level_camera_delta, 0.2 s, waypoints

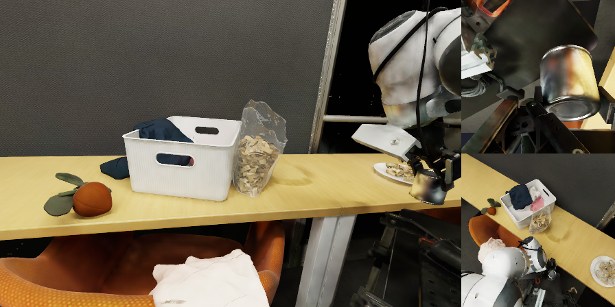R 454 181 451, 56 83 8, -13 0 99, 58. Camera 292, 2 31 95, 100 -6 0

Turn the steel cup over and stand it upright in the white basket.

R493500504501495498460
